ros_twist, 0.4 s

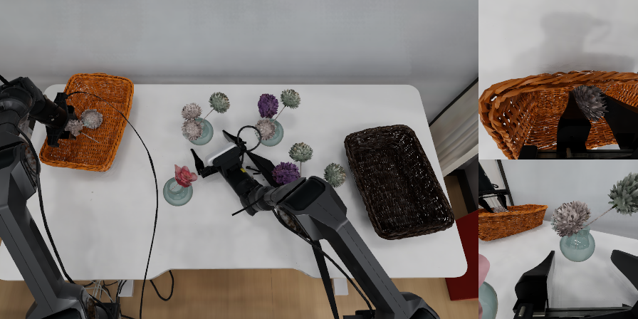R 461 89 41, 80 58 -16, 59 -81 1, 99. L 481 471 69, 18 -7 -98, 98 -1 18, 42. Camera 3 5 907, 43 0 -90, 2 -100 1

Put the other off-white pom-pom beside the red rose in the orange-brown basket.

right_twist: {linear: {x: 0.016, y: 0.020, z: -0.001}, angular: {x: 0.02, y: -0.01, z: -0.01}}
right_gripper: {position: 0.099}
left_twist: {linear: {x: 0.002, y: -0.001, z: -0.014}, angular: {x: 0.00, y: 0.00, z: 0.00}}
left_gripper: {position: 0.028}
